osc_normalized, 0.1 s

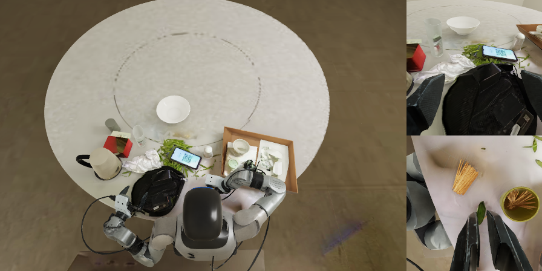R 177 -51 91, -5 42 -91, 96 -24 -17, 9. L 164 289 176, 90 -35 -24, -35 -93 4, 82. Camera -89 9 1140, 48 -1 -88, -1 -100 0

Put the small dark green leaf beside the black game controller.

[-0.019, -0.168, -0.049, -0.055, -0.019, -0.061, 0.88, 0.000, 0.000, 0.000, 0.000, 0.000, 0.000, -1.00]
